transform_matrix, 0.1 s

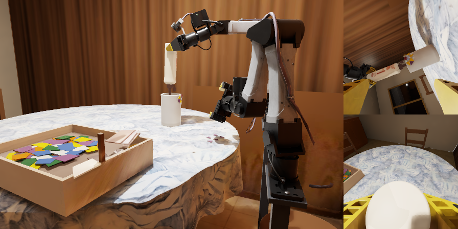R 471 -186 359, 90 22 -37, 24 -97 -1, 55. L 224 -55 147, 58 -81 -7, 28 28 -92, 94. Camera 87 989 326, 30 -93 -22, -95 -30 0
right matrix: 0.359 0.235 0.903 0.471 0.081 -0.972 0.221 -0.186 0.930 -0.006 -0.368 0.359; gripper: 0.055
left matrix: -0.763 0.280 0.583 0.224 -0.515 0.282 -0.810 -0.055 -0.391 -0.918 -0.071 0.147; gripper: 0.094

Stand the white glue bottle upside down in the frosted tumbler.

right matrix: 0.382 0.235 0.894 0.469 0.088 -0.972 0.218 -0.186 0.920 -0.004 -0.392 0.338; gripper: 0.015
left matrix: -0.763 0.281 0.583 0.224 -0.515 0.280 -0.810 -0.055 -0.391 -0.918 -0.069 0.147
